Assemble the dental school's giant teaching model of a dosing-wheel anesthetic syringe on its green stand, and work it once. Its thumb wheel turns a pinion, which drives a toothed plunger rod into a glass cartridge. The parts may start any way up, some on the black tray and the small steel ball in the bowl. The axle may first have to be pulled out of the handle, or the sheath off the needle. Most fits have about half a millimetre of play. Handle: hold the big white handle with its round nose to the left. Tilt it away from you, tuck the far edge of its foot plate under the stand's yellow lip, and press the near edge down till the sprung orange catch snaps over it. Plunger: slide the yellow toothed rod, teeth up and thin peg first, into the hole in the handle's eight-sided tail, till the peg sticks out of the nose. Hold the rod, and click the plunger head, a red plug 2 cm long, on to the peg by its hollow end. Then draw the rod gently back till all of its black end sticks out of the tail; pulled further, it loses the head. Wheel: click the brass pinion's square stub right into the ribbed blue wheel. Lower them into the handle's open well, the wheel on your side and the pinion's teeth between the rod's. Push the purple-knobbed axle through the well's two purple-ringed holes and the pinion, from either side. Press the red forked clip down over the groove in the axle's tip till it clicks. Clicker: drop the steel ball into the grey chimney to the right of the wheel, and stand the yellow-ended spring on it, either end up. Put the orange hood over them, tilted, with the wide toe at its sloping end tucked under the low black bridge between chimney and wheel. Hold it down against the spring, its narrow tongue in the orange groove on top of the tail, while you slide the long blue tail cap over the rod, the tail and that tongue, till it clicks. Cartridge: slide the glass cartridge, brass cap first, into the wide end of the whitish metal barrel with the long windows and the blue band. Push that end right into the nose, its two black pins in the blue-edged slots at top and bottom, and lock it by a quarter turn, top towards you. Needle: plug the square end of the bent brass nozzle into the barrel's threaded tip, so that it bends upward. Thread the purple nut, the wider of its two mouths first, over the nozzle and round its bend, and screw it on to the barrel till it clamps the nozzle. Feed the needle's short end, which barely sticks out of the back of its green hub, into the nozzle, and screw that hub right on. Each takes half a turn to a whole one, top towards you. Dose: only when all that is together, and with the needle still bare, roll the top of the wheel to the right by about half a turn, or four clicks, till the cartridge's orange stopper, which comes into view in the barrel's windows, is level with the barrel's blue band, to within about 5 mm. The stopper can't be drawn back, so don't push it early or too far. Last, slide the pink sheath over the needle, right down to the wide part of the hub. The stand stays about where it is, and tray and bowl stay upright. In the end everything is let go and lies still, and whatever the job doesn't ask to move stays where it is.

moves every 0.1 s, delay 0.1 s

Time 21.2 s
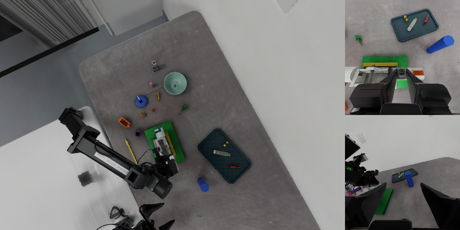C584 R496689170585513551547527416087 L500702219548587514535496406020

L499499507504498500490
L499498508504498500490
L499498508504498500490
L498501508504499500490
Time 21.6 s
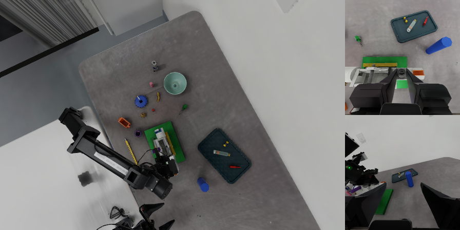C584 R496689170585513551547527416087 L500701219549586514535495406020

L498501508504499500490
L499500507504499500490
L500496507503498499490
L499496507503498499490
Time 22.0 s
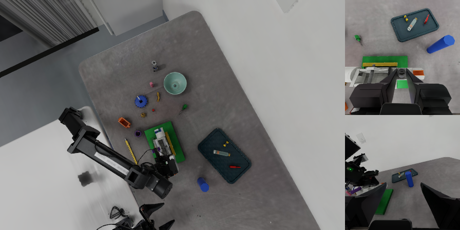C584 R496689170585513551547527416087 L500702219548587514535496406020

L499498508503498500490
L499498508504499500490
L497499510505498500490
L496502512507498500490
L496501512507498500490
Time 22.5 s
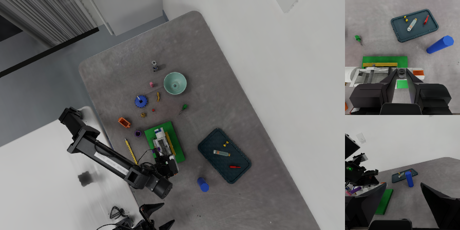C584 R496689170585513551547527416087 L500702219548587515535497406020

L498500510505498499490
L499500508504498498490
L500499508504498498490
L500497507504498499490
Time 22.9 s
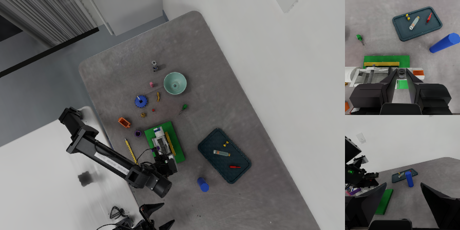C584 R496689170585513551547527416087 L499704220547587517536498407020

L499495507504498499490
L499496508504498499490
L498500508504499500490
L498500508504499500490
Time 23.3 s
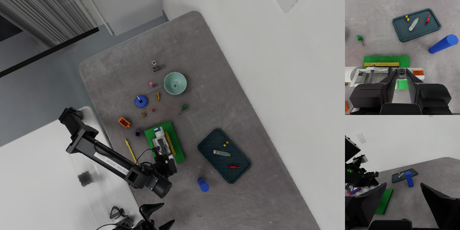C584 R496689170585513551547527416087 L499704220548586517536498407020

L499498508504498500490
L499495508504498499490
L499497508504498499490
L499499508504498500490
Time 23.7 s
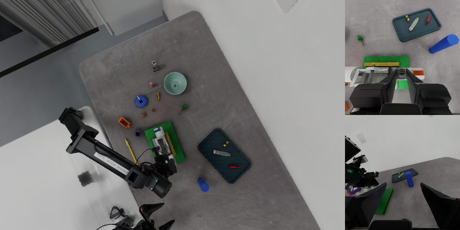C584 R496689170585513551547527416087 L499703220548586517536498407020

L499498507504499499490
L499498508504499499490
L499498508504498500490
L499496508504498499490
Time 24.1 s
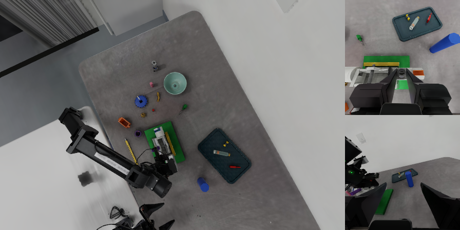C584 R496689170585513551547527416087 L499704220548586517536499407020

L499497508504498499490
L498499508504498500490
L499497507504499500490
L499497507504499500490
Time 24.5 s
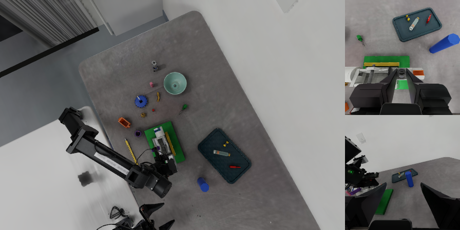C584 R496689170585513551547527416087 L499704220548586517536498407020

L499499507504498500490
L498501508504499500490
L498501508504499500490
L498500507504499500490
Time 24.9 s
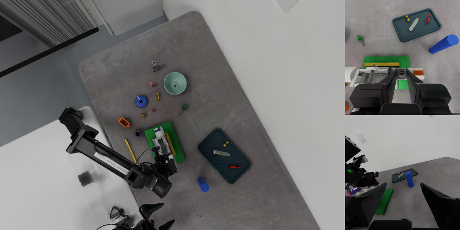C584 R496689170585513551547527416087 L499704220548586517536498407020

L499496507504498499490
L499496507504498499490
L499496507504498499490
L499498508504498500490
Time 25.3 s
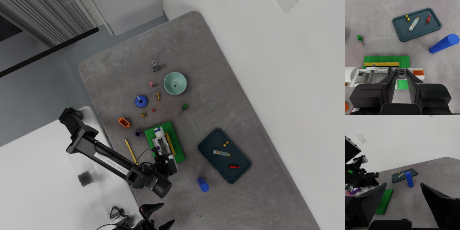C584 R496689170585513551547527416087 L499704220548586517536498407020

L499498508504498500490
L499499508504498500490
L498501508504498500490
L498501508504498500490
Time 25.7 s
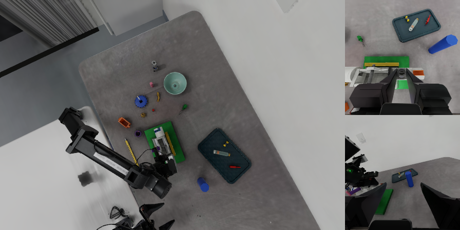C584 R496689170585513551547527416087 L500703220548586517536498407020

L499501508504498500490
L499498508504499500490
L499498508504499500490
L499500508504498500490
L499502508504498500490
L499505508504498500490
L500507509504498500490
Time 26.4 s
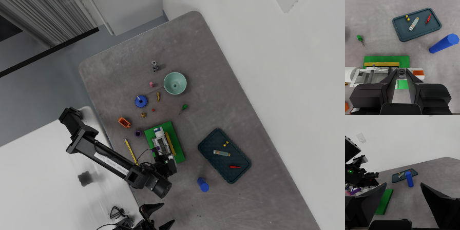C584 R496689170585513551547527416087 L499704220548586517536499407020

L499506508503498500490
L499504506502499501490
L498502506
L498501506
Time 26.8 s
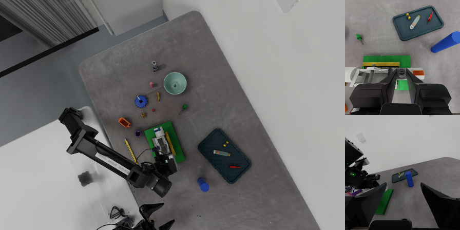C584 R496689170585513551547527416087 L499706221548586518536499407020

L500502507503499499490
L502502508504499498490
L504500508505498495490
L504500508505498494490
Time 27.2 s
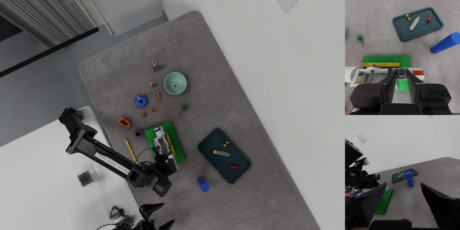C584 R496689170585513551547527416087 L500706221550585518536499407020

L502500508505499496490
L501500507504499498490
L500500507503499499490
L500500507503499500490
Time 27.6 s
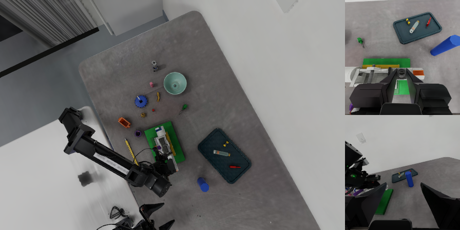C584 R496689170585513551547527416087 L501706221553582520536499407020

L499500507503499500490
L499500507503498500490
L499500507503498500490
L499500507503498500490
L499500507503498500490
L499500507503499500490
L499500507503499500490
L500500507503498500490
L500500507503498500490
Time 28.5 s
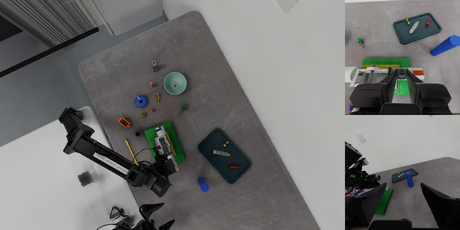C584 R496689170585513551547527416087 L501706221554582520536499407020

L499500507503499500490
L500500506503499500490
L500500506503499500490
L499500506503499500490
L500500506503499500490
L500500506503499500490
L500500506503499500490
L499500506503499500490
L499500506503499500490
L500500506
L500500506503499500490
L500500506503499500490
L498501505504499498490
L497502504504499495490
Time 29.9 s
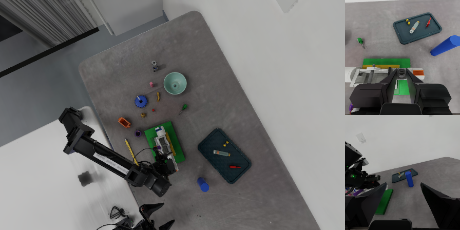C584 R496689170585513551547527416087 L501706221554582520536499407020

L497503504505499493490
L497503503504499494490
L497504503504499494490
L496505502504499494490
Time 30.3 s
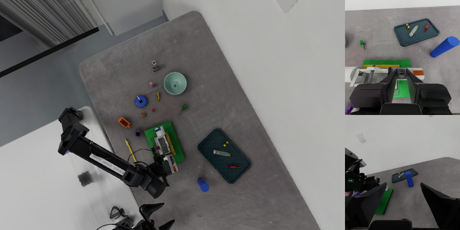C584 R496689170585513551547527416087 L500706221561576523536499407020

L496505502504499494490
L496506501503499494490
L495509501502500498490
L496512501
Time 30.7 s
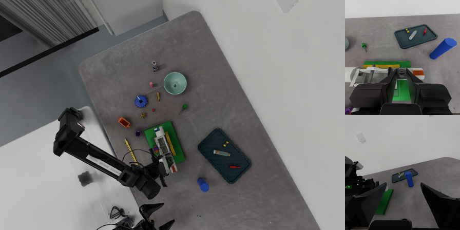C584 R496689170585513551547527416087 L499707221568569526536499407020

L496512501500500503490
L496511501500501504490
L496511501500501504490
L497505502500500502490
L499498503501500500490
L499499503
L498500503
L498500503
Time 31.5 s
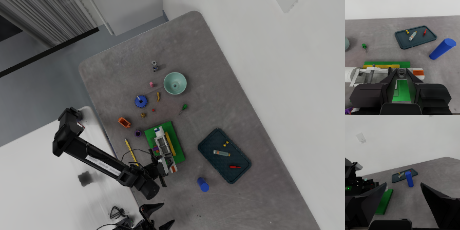C584 R496689170585513551547527416087 L499707221569568526536499407020

L499500503
L499500503
L498500503
L498500503
L499500503
L499500503
L498500503
L498500503
L499501503
L499500503
L499500503
L498500503
L498500503
L499500503
L499501503
L498500503
L498500503
L499500503
L499500503
L498500503
L498500503
L499500503
L499500503501500500516
L500499502501499500516
L500499502501499500512
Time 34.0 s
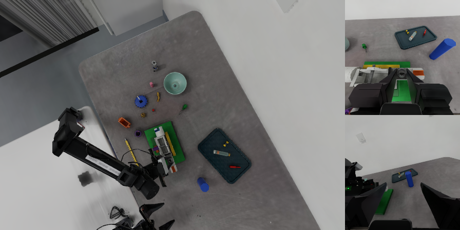C584 R496689170585513551547527416087 L499706221569567526536499407027

L499501502
L497505501
L497505501
L498505501
L497505501
L497505501
L498505501
L498505501
L497505501
L497505501
L498505501
L498505501
L497505501
L497505501
L498505501
L498505501
L497505501
L497505501
L498505501
L498505501
L497505501
L497505501
L498505501
L498505501
L497505501
L497505501
L491491499500503504500
L484477496501507505500
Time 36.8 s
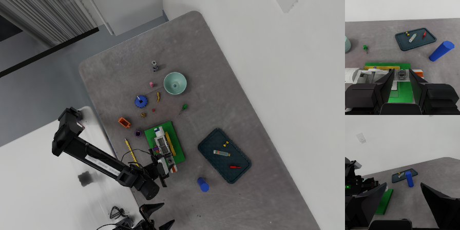C584 R496689170585513551547527416087 L499705221569567527537500407034

L478482491500514508500
L476495488500518509500
L475510489501521511500
L477513488500522510500
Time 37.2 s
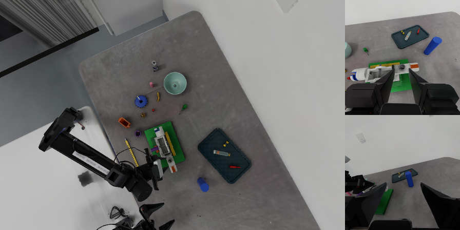C584 R496689170585513551547527416087 L493698219568572516522502402034

L478509487499523508500
L477508488499522507500
L476509488499522506500
L476510487499523506500
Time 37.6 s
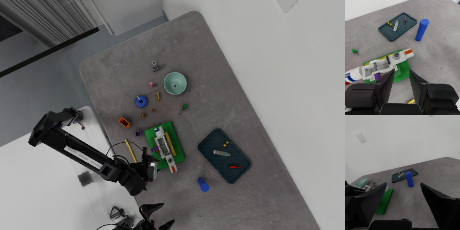C584 R496689170585513551547527416087 L484701215563578499495503400034

L476509487498523505500
L476508487498523505500
L476508487498523504500
L476508487498523503500
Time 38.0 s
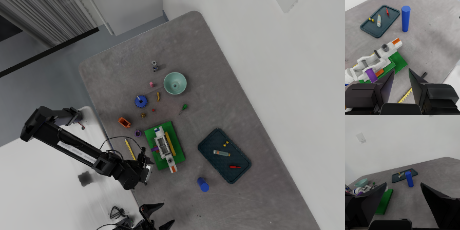C584 R496689170585513551547527416087 L476704212556581482468500405034

L475509488497524502500
L475510488496524501500
L476511487496523500500
L477512487495523499500
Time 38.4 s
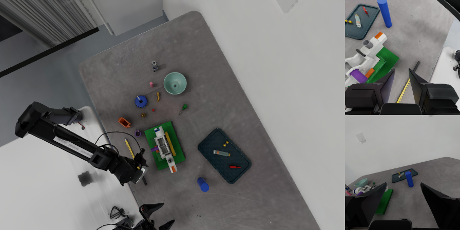C584 R496689170585513551547527416087 L467707208547581466444498417034

L479514488495523499500
L480516489494524498500
L482518489494523497500
L485518490493522496500
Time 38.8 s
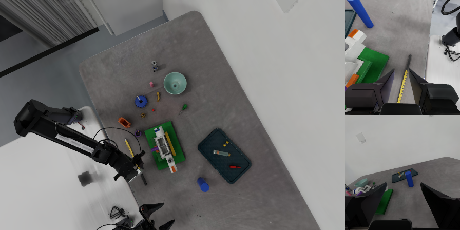C584 R496689170585513551547527416087 L461713206538578450424496435034

L490512492495516497500
L493512492496510499500
L494511492497507500500
L493513493497506501500
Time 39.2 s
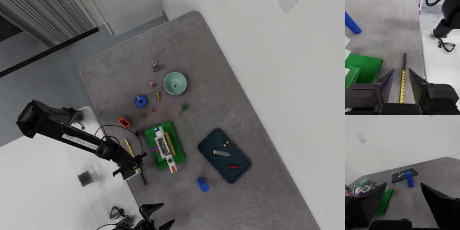C584 R496689170585513551547527416087 L459718203533574441414497449034

L493511494497506501500
L494510494497505501500
L494509495497505501500
L494509495498504502500
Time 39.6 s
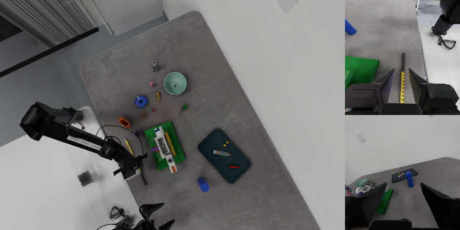C584 R496689170585513551547527416087 L458721202531573439412498452034

L494509495498504502500
L494507496498504502500
L493504496498503502500
L493503497498503502500
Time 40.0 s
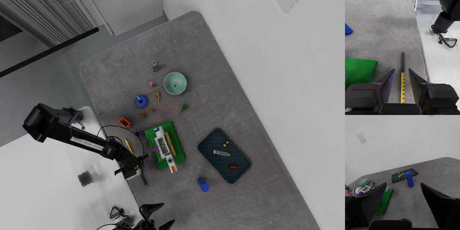C584 R496689170585513551547527416087 L459723201531572438411498454034

L493503498498502502500
L493503498498502503500
L493503498498502503500
L493502498498502503500
